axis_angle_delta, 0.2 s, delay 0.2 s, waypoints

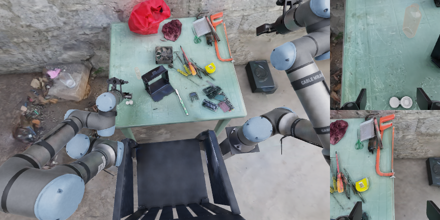R 381 -483 425, 50 3 -87, 1 -100 -3, 88. L 304 240 118, 55 -5 -83, -14 -99 -4, 71. Camera -224 21 1094, 38 -2 -92, -9 -100 -2

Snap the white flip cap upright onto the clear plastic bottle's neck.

left position: -2.4 -2.5 -6.4; rotation: 0.13 -0.77 -0.63 1.1; gripper: 7.2
